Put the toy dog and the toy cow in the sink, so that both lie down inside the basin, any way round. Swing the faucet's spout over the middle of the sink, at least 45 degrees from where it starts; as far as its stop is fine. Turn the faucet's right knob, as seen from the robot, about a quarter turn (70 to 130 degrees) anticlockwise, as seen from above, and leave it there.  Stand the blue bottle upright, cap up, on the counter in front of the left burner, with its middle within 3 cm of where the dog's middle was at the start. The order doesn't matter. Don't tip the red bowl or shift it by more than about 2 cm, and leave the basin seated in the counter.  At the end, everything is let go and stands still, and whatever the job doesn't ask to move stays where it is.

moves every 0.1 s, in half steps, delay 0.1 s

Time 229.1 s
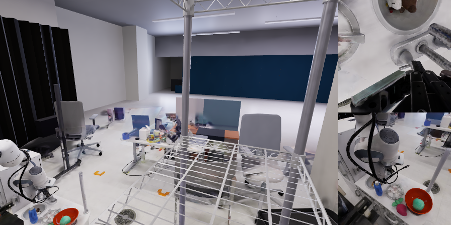C515 R258756549480590540424460552000e256609460

R518566529514498491500
R514566532511500494500
R512554531509500496500
R512542531509500498500
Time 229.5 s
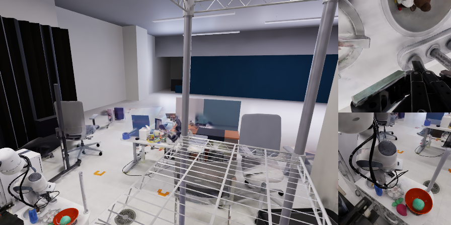C515 R259764551482589542423461551000e255619459

R508528537507498497500
R508520539506498499500
R511510543
R513506546
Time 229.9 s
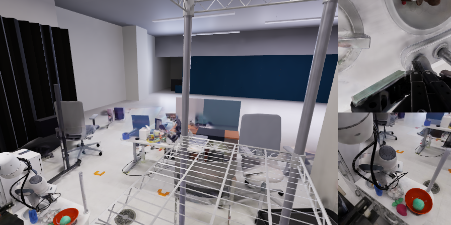C515 R260769555484588545423461550000e251627460

R517504545
R517504545
R513504534
R510506531
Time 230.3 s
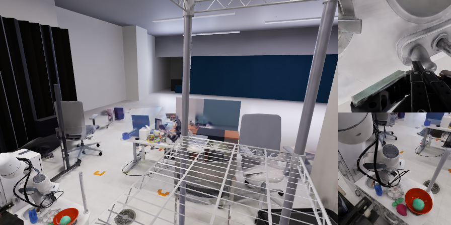C515 R262769561484588546422460549000e247630461

R509506526
R509506524
R508506518
R506506518e474522505
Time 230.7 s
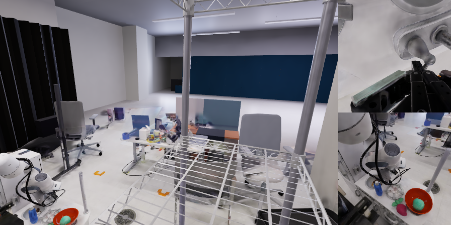C515 R263769564484587546422460549000e244632462

R505506515e474522505
R502506519
R502504521
R501506515
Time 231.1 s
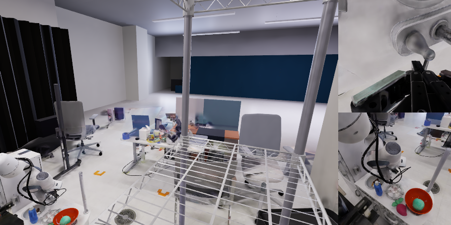C515 R263769567484588546422461548000e241634462

R503506507
R504506501
R505506497
R505506497
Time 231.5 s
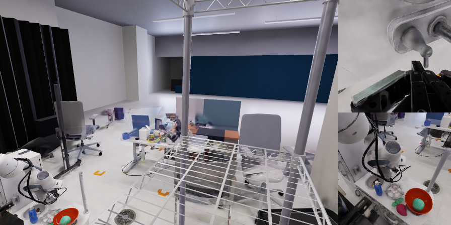C515 R263769568484587546421461548000e239636462

R503506497
R503504497
R503504497
R500502498
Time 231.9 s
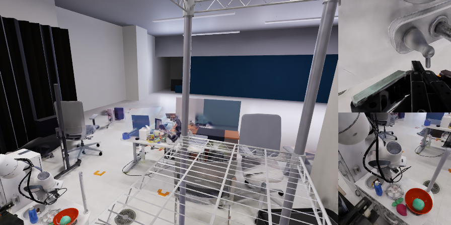C515 R263770568483587546423460549000e239637462

hold
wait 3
R508480491
R516462483
R520430476
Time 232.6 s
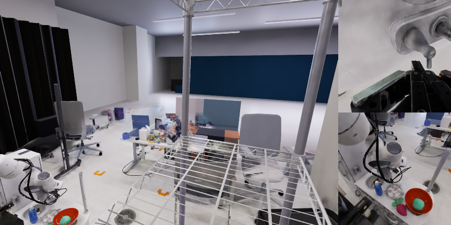C515 R264769568483587546423460549000e240635462

R521402470
R513370466
R505348460500494500500
R495356456498492500500
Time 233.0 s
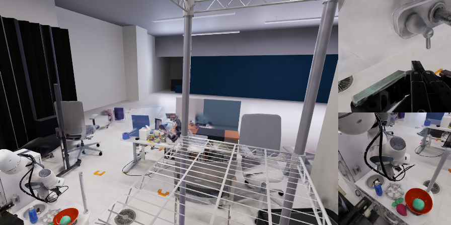C515 R270758567484587547425459551000e247624463

R488370450496492499500
R482408451497492497500
R479442457497494497500
R479468463497494495500
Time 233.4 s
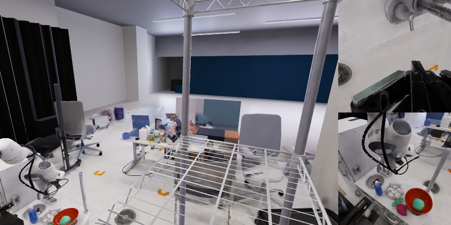C515 R271745565483587547425458551000e252609463

R482480471499494496500
R486482479499494496500
R489480483501496496500
R489482485
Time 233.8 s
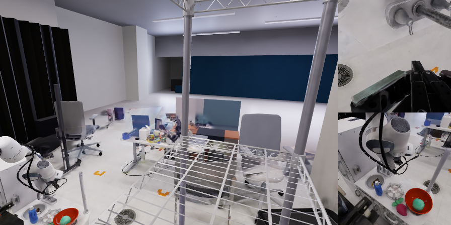C515 R270743563483587546424459550000e253605462

R483490484
R483500482
R485508484
R490510492
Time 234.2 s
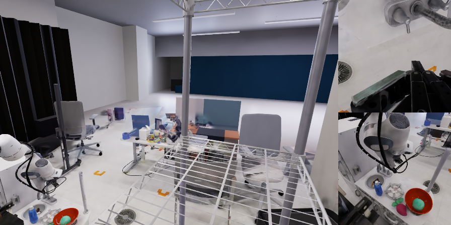C515 R269740561483587546423460549000e255602461

R496508499
R501504504
R503502507
R505502507
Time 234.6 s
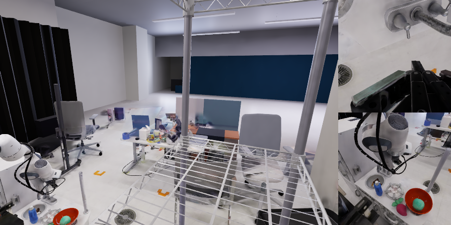C515 R268741561483588545423460549000e255602461

R505502507
R505502507
R505502507
R503502507
R501504504
R501504504
R499506504
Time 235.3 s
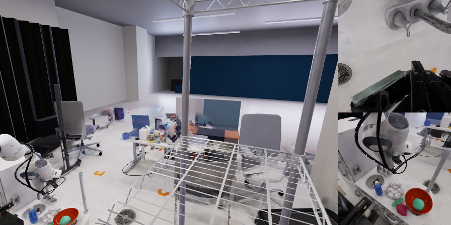C515 R269741561483587545423460549000e255602461

R500506502
R498506502
R498506502
R498504502
hold
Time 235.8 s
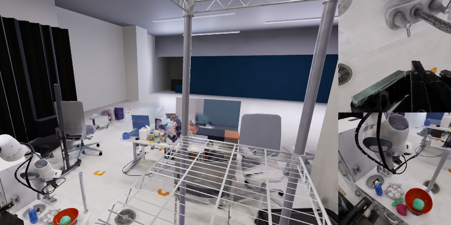C515 R269741561483587546423459549000e255602461

hold
hold
hold
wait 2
R500500498500498500540
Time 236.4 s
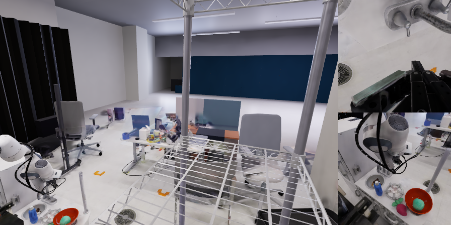C515 R269741561483587546423459549000e254603462

R500500498500498500540
R500500498500498500540
R500500498500498500540
R500500498500498500540
